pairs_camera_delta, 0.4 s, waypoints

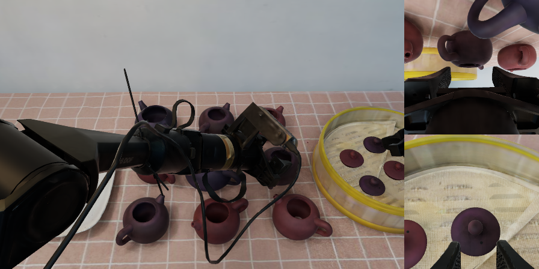R 366 11 636, -23 6 97, 93 -28 24, 24. L 132 36 627, 74 5 67, -50 -63 59, 64. Camera 554, -1 -69 -73

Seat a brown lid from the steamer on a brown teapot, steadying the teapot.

R: position x=-9 y=+0 z=+33 rotation rx=+0.0 ry=+0.1 rz=+0.0 | L: position x=+0 y=+0 z=+0 grip=-1
